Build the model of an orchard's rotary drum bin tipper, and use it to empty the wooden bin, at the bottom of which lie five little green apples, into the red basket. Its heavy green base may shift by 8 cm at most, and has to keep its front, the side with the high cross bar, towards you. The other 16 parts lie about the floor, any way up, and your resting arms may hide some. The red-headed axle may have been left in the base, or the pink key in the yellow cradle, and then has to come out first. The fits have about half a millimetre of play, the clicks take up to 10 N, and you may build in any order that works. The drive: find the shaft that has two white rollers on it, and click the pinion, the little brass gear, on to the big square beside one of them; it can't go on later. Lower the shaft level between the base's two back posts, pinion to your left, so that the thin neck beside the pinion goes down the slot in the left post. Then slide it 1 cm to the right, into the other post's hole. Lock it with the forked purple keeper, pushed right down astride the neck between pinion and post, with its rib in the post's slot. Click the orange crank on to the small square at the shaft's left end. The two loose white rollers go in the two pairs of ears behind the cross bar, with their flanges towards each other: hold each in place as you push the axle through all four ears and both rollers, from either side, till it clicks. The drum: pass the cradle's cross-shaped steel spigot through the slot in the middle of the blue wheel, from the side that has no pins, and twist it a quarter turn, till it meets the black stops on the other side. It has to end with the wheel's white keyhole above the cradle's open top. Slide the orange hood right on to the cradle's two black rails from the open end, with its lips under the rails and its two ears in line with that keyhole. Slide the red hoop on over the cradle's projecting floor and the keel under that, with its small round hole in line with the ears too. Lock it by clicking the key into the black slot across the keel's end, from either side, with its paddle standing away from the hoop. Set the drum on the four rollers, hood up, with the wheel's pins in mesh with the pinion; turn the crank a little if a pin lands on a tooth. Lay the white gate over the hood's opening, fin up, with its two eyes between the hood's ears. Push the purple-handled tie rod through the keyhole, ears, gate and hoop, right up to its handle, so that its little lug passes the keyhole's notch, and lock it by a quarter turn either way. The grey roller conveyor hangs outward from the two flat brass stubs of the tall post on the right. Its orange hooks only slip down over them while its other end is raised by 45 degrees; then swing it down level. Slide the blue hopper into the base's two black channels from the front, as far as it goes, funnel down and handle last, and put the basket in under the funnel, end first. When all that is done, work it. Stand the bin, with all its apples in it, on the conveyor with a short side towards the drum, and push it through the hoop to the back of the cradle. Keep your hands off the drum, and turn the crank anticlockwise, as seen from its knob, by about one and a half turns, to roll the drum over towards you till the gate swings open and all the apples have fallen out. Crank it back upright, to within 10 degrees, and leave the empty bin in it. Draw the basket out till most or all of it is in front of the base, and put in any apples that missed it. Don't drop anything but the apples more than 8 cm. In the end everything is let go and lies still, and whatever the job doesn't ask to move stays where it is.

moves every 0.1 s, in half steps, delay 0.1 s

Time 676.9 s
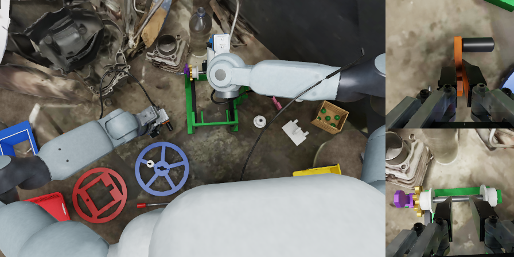C578 R516742360497588548600501506021e602646302 L469789318529592525549508413008e394663250

R556494504e546498473 L504486526509532517494
R532498498 L500488524507532517494
R508502497 L504486524507534515494
R496502496 L500486528507534517494
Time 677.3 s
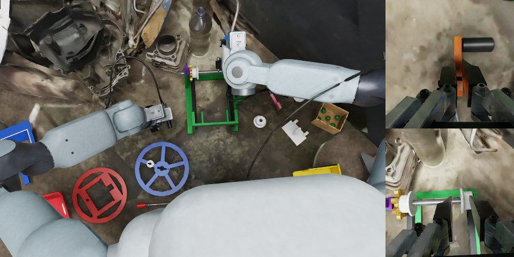C578 R526741361497588548600500505021e610645298 L470786322524594523525516405008e396660259

R500502496 L502488526507532517494
R500502496 L504486528507532517494
L502486524507532517494
L502486526509534515494
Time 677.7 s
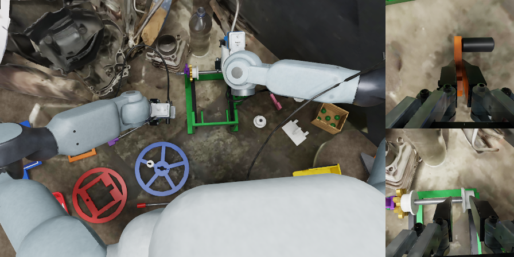C578 R525740361496588548600501506021e610645298 L470784328517596522496523403008e400655268

L502488524507534515494
L500488524507532517494
L502486528507532517494
L502486526507534517494
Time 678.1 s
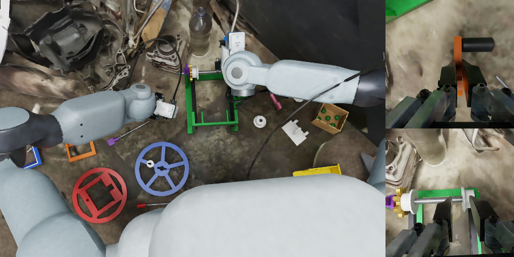C578 R525741360496588548600501506021e610645298 L470782332513596524473526408008e403651274

L502486526507534515494
L500486524507532515494
L500488526509532517494
L502488526507534517494
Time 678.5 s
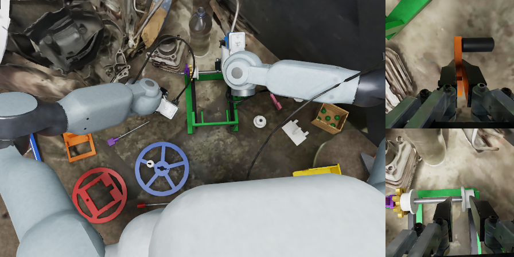C578 R526741360497588548600501506021e610645297 L470779338507596527445526421008e407646282

L502488524507534517494
L498486528509532517494
L500488522507532517494
L502486524507532517494
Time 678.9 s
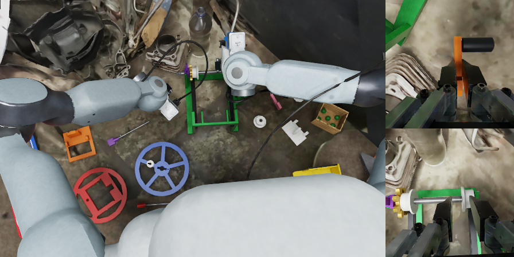C578 R526741360497588548600501506021e610645297 L471777343503595531425522438008e412642288

L502486526507532517494
L500486526507534517494
L500488524507534517494
L500488524507532517494
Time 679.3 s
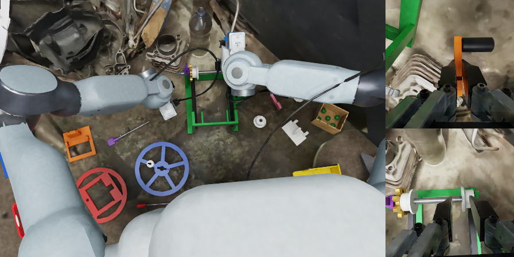C578 R526741360497588548600501506021e610645297 L471774348499594535410515460008e417637292

L500488524507532517494e515486513
L500486524507532517494e513486511
L500488522507530515494
L503492514505520508494
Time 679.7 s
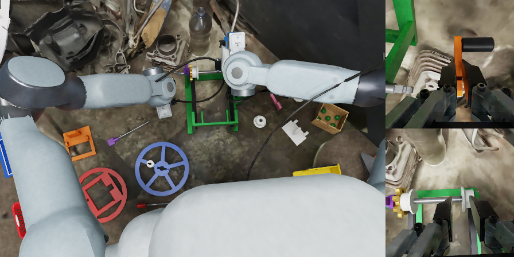C578 R526741360497588548600501506021e610645297 L472772353497591540402505483008e420634295

L506496506502508504494
L514498503500506502494
L517496507502506502494
L514496507
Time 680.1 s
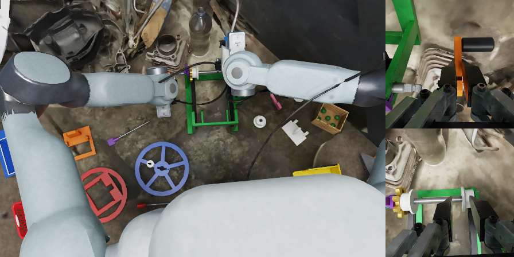C578 R526741360497588548600501506021e610645297 L473771354498591542400501491008e423633297

L514496507502504502494
L510496507
L506498504
hold
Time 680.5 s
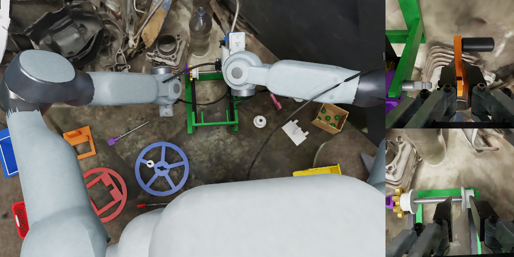C578 R526741360497588548600501506021e610645297 L476771355498590543400501493008e425633298

hold
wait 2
L506500498
L512500499498502502494
L514500501
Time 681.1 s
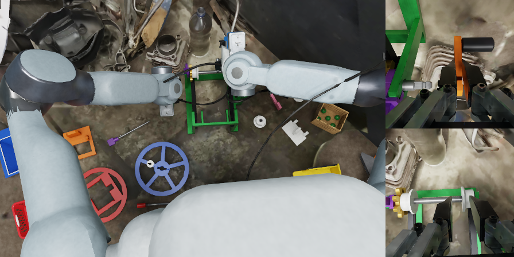C578 R526741360497588548600501506021e610645297 L476771355497590543400500493008e425633298

L512498503
L508498503
L508500501
L508500501e494510496
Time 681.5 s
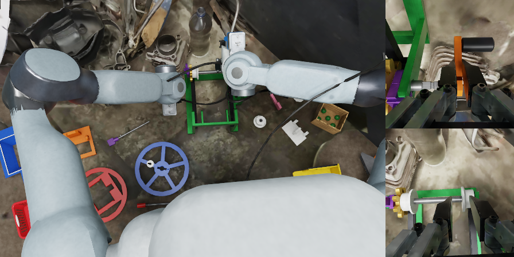C578 R526741360497588548600501506021e610645297 L478770355497591542400499494008e427633299

L508500499e494512494
L508500499
L508500501
L508500501
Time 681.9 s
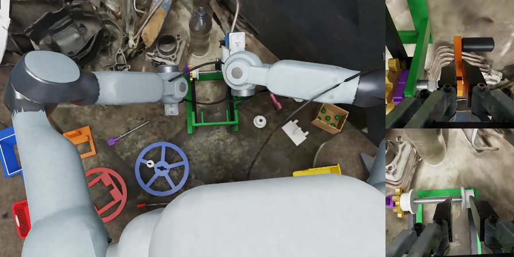C578 R526741360497588548600501506021e610645297 L479770355497591542400499494008e426635298

L508500499
L508500499
L508500501
L510500501
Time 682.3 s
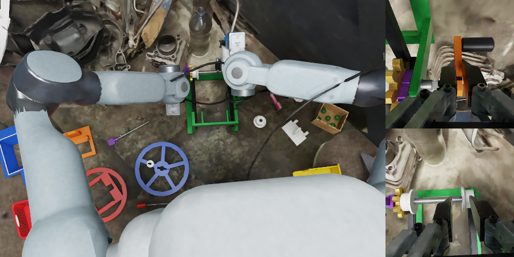C578 R526741360497588548600501506021e610645297 L481770355497591542400499494008e427635298

L510500501e494514494
L512500499e494514494
L512500499
L510500501
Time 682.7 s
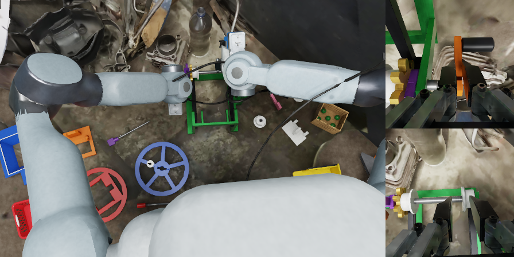C578 R526741360497588548600501506021e610645297 L482770356497591542400499494008e427637298

L512500501
L510500501
L510500499
L514500499
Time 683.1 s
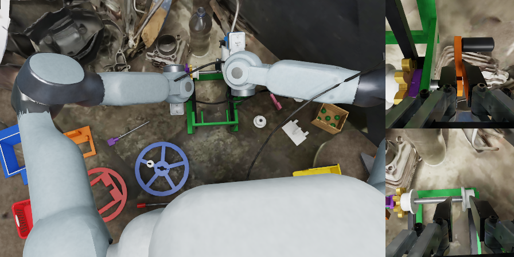C578 R526741360497588548600501506021e610645297 L483770356496591542400499494008e428637298

L516500499e498514494
L518500499e496516494
L522500500
L520500500
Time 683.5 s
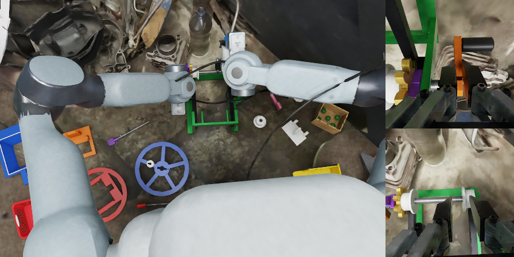C578 R526741360497588548600501506021e610645297 L483770356495591542400498493008e428639298

L518500497
L518500497
L518500497
L518500497
L518500497
L518500497
L518500497
L508500499
L498500500500500500494
L500500498500500500518
L502500498500500500518
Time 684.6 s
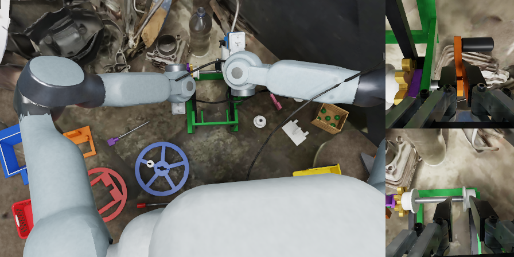C578 R526741360497588548600501506021e610645297 L483770356495591542400498493008e428639297

L502500498500500500514
L502500498500500500505
hold
hold
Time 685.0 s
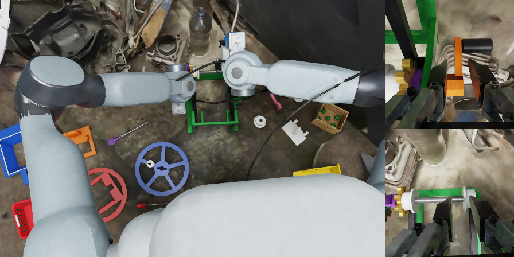C578 R526741360497588548600501506021e610645297 L484770356495591542400498493024e427639297

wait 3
L503478488
L504454478
L488446479
L473450482e451470484
L469470490e459482483
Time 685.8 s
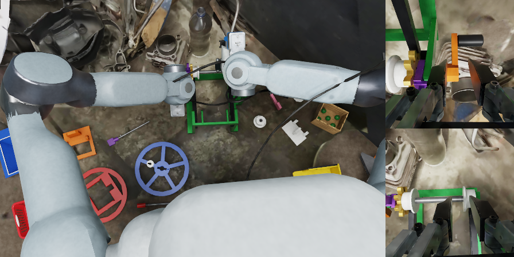C578 R526741360497588548600501506021e610645297 L482763352495591542400498493024e423634297

L482486495
L486494499
L484494501
L484496499
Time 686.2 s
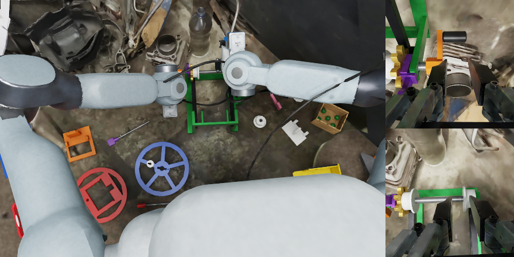C578 R526741360497588548600501506021e610645297 L477760351495591542400498493024e418632295

L486496499
L484496499
L488496499
L494498500
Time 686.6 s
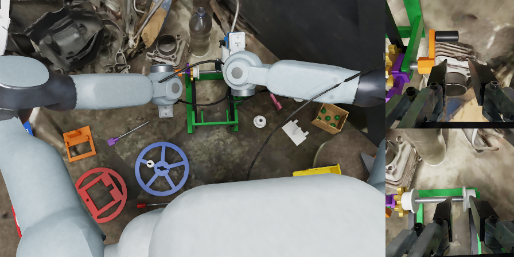C578 R526741360497588548600501506021e610645297 L475759351495591542400498493024e416631294

hold
hold
hold
R500500500500500500540
R500500500500500500540
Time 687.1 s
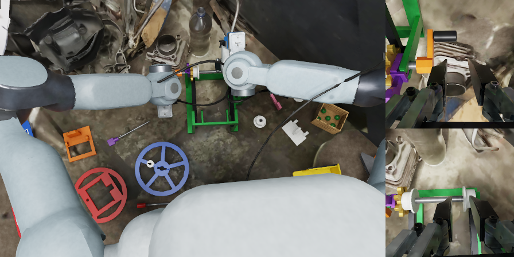C578 R526741360497588548600501506027e610645297 L474759351495591542400498493024e415631293

R500500500500500500540
R500500500500500500524
R500500500500500500512
hold
